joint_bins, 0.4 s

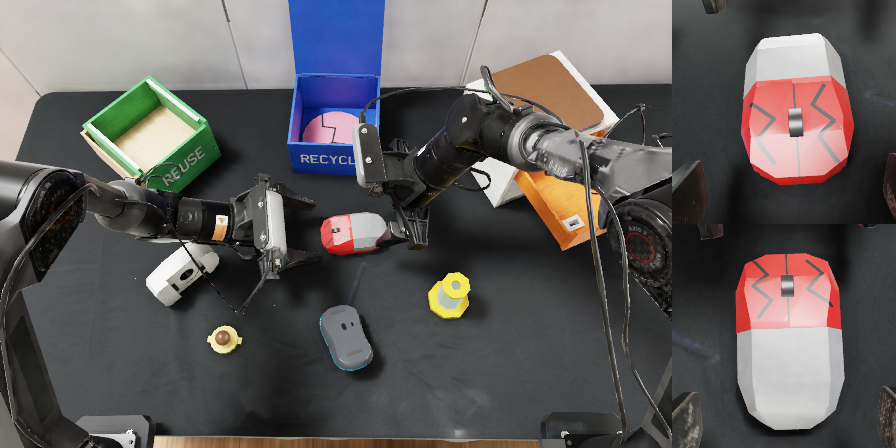R joints 24 117 -75 34 48 -94, 334 -49 66, -5 47 -88, 99 10 0, 77. L joints -12 125 -50 82 -54 -18, 325 57 40, 14 -84 -52, -99 -12 -7, 78. Camera -1 -5 718, 44 3 -90, 0 -100 -3

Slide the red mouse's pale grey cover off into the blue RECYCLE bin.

128 128 128 128 128 129 199 129 134 124 131 122 124 199
